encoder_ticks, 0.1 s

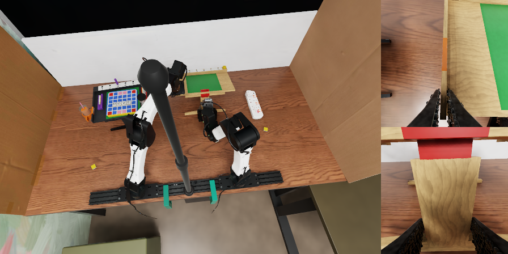R joints 23 103 33 49 22 9, 425 -139 96, 94 -1 -34, -1 -100 1, 50. L joints -31 125 128 -66 -14 -27, 470 23 209, 49 0 -87, 0 -100 0, 6. Camera -194 -10 1011, 48 -3 -88, -10 -99 -2
2309,3221,2422,2609,2299,2145,50,1701,3471,3508,1292,1892,1742,6

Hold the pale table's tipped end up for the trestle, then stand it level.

2308,3210,2428,2609,2310,2148,37,1699,3453,3471,1323,1894,1746,0
